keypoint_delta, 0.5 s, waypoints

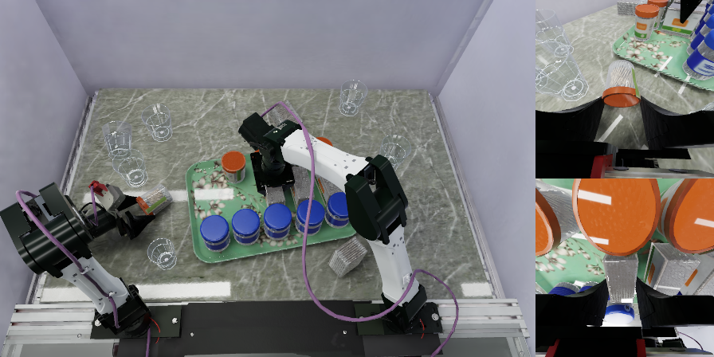R 30 902 508, -4 97 24, 98 -1 22, 45. L -314 926 461, 74 19 65, 66 -1 -75, 66. Camera 962, 2 86 51, 100 -2 0

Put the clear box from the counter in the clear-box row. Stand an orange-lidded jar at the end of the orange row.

R500498501479499498516500505 L499460508473510526529506467
